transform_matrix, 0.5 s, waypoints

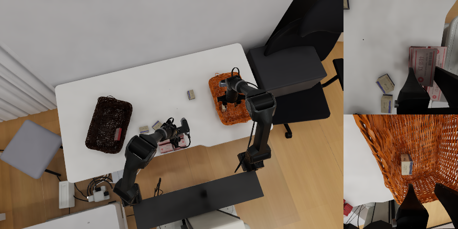R 301 -315 124, -21 -8 -98, -22 -97 13, 43. L 226 16 92, 10 -19 -98, -99 -4 -10, 39. Camera -56 113 1428, 28 -8 -96, -26 -97 0
right matrix: 0.954 -0.220 -0.205 0.301 -0.240 -0.967 -0.080 -0.315 -0.181 0.125 -0.975 0.124; gripper: 0.043
left matrix: 0.018 -0.995 0.102 0.226 -0.981 -0.037 -0.191 0.016 0.194 -0.097 -0.976 0.092; gripper: 0.039

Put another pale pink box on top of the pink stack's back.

right matrix: 0.954 -0.219 -0.205 0.301 -0.239 -0.968 -0.080 -0.315 -0.181 0.125 -0.976 0.124; gripper: 0.042
left matrix: 0.011 -0.994 0.104 0.229 -0.982 -0.031 -0.188 0.018 0.191 -0.100 -0.977 0.067; gripper: 0.000
